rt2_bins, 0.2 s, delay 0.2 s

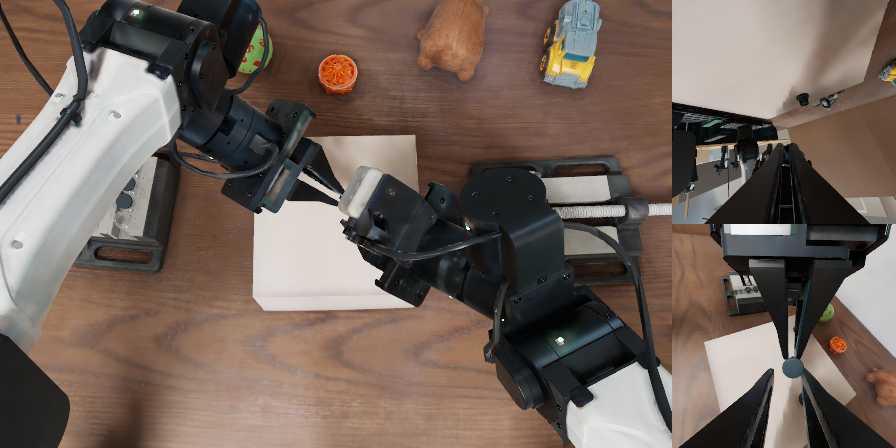R 314 -17 174, 50 69 -53, 86 -47 21, 27. L 332 11 177, -22 -70 -68, 86 -47 21, 8. Camera 151 -2 712, 27 1 -96, 3 -100 -1

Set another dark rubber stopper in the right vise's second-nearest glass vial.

0 128 128 128 128 128 128 179 128 128 128 128 128 128 242
